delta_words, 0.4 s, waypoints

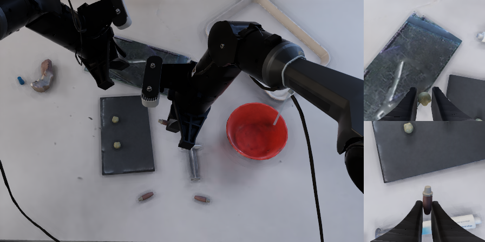R 25 639 279, -33 94 -12, 10 17 98, 8. L -75 620 396, 51 85 15, 30 -2 -95, 15. Camera 704, 6 91 40, 100 -6 0

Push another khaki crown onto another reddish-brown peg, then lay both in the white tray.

R right 58 up 27 away 80 tipaway 8 ccw 1 tipleft 13 close 8 L right 55 up 25 near 4 tipaway 7 cw 8 tipright 10 close 15
